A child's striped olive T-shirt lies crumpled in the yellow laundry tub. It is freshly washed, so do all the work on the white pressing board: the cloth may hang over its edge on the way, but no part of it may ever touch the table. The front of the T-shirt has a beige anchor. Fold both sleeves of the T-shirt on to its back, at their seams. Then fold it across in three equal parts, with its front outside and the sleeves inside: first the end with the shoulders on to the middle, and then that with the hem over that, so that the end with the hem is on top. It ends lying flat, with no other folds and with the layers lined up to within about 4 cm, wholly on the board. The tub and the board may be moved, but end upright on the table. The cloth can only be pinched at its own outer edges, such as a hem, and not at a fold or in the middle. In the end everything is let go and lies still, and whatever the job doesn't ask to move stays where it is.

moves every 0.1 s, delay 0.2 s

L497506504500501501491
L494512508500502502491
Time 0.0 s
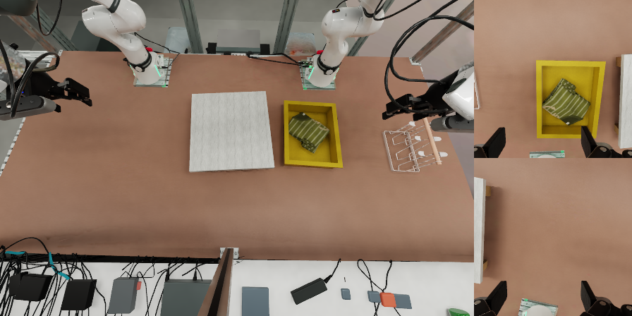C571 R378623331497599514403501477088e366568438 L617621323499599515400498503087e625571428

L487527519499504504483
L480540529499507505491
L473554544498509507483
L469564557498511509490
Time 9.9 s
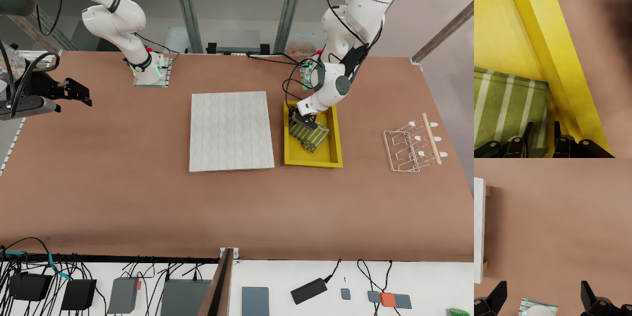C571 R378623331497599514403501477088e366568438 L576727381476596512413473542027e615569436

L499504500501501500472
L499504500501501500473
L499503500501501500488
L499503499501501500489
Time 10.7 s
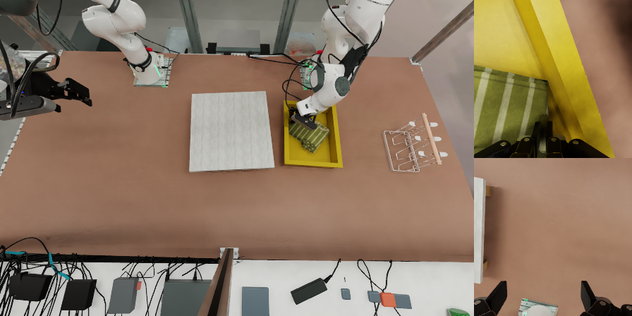C571 R378623331497599514403501477088e366568438 L576728381476596513413473542011e614570435

hold
hold
hold
hold
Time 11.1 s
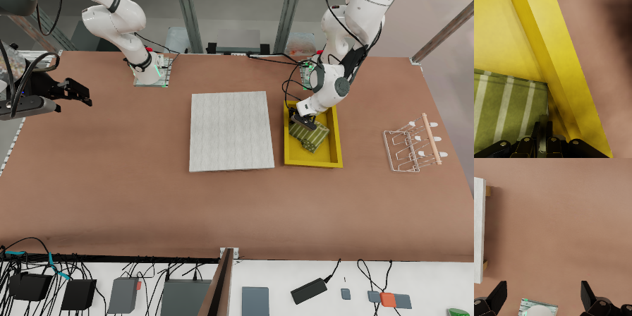C571 R378623331497599514403501477088e366568438 L575728381476596512414473542011e614570435

hold
L501497500
L501494500
L502487499500499500490
L502481498
L504470497499497500490
L506460497499495500490
L509449496498492499490
L512442496498490499490
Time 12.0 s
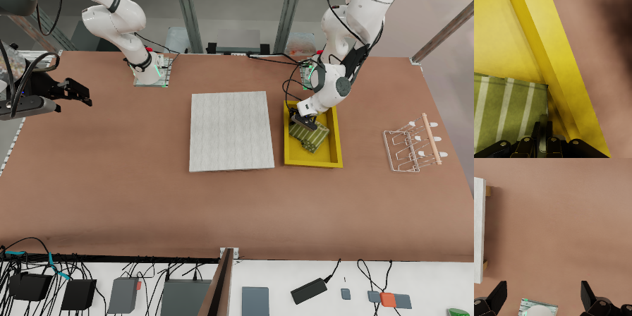C571 R378623331497599514403501477088e366568438 L575725379476596512414473542011e615569437

L516434495496487498490
L520429495495484498490
R508498502499498499500 L523421495494480496490
R515497505497496499500 L525416495493477495490
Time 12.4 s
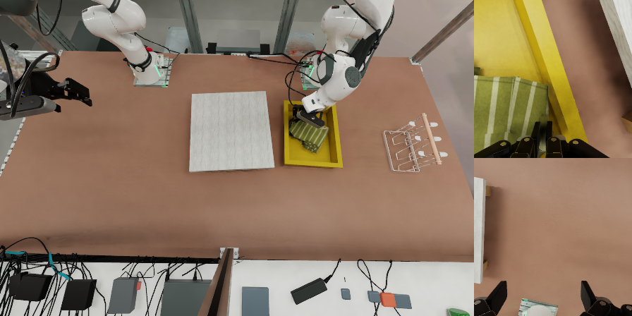C571 R378623331497599514403501477088e366568438 L575711374475596507410474536011e618566450

R535492511494490497492 L526411494491473494490
R552488517491485495492 L526408492490469493490
R570483527488480493488 L525406491488465491490
R581480534486476491495 L524404489488462490490
